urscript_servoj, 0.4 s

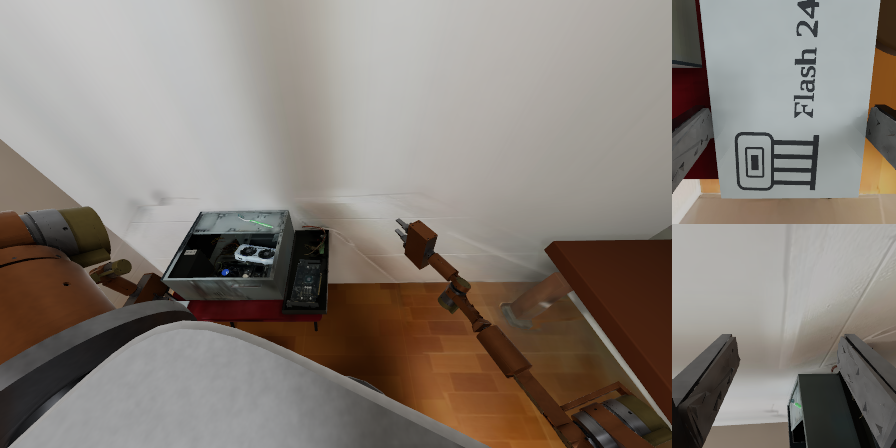R joints 135 -96 -118 -48 137 14 -29, 705 40 277, 64 76 -10, -4 -10 -99, 44. L joints 111 68 -107 -66 -64 56 103, 168 815 36, 8 -19 -98, -93 -37 0, 68. Base. Head 23 49. Camera 114 22 919, 60 28 -75, 38 -92 -4
servoj([2.3482, -1.6668, -2.0610, -0.8327, 2.3933, 0.2495, -0.5034]) # right
rq_move(121) # right
servoj([1.9412, 1.1787, -1.8736, -1.1482, -1.1202, 0.9807, 1.7893]) # left
rq_move(48) # left
set_base([0.000, 0.000, 0.0000])
set_head([0.3974, 0.8518])

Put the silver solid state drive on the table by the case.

servoj([1.9309, 1.1822, -1.8721, -1.1293, -1.1190, 0.9754, 1.8009]) # left
rq_move(67) # left
set_base([0.000, 0.000, 0.0003])
set_head([0.3980, 0.8505])
